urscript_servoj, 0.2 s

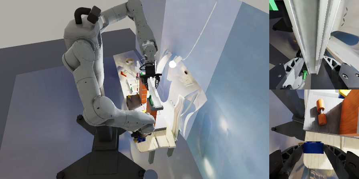R joints -47 -32 4 -78 -2 -5 48, 310 -289 39, -9 25 -96, 95 31 -1, 58. L joints -17 -66 44 -102 90 -22 8, 385 -49 268, 10 -49 -86, 98 19 0, 48. Camera 272 -894 1058, -1 73 -69, 100 1 0
servoj([-0.8247, -0.5667, 0.0633, -1.3647, -0.0376, -0.0857, 0.8330]) # right
rq_move(68) # right
servoj([-0.2989, -1.1569, 0.7606, -1.7854, 1.5749, -0.3900, 0.1397]) # left
rq_move(99) # left

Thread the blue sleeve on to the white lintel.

servoj([-0.8215, -0.5637, 0.0656, -1.3663, -0.0365, -0.0874, 0.8363]) # right
rq_move(201) # right
servoj([-0.3000, -1.1539, 0.7623, -1.7869, 1.5764, -0.3896, 0.1404]) # left
rq_move(240) # left
